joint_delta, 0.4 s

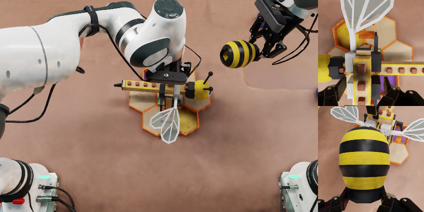R joints 12 -15 5 -133 31 111 -102, 384 -284 299, -22 42 -88, 95 30 -9, 57. L joints -67 17 9 -106 -3 123 129, 333 -6 214, -1 0 -100, 10 100 0, 69. Camera -89 19 1042, 36 1 -93, 0 -100 -2

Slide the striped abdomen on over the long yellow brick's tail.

R500500500500500500500460 L501523499504500522504499
